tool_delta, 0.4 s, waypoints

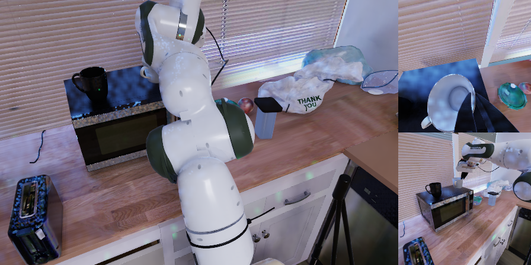R -108 495 1053, -25 86 45, 95 14 28, 7. Camera 848, 0 62 78, 100 0 0

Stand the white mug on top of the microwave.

R487502521500500499493
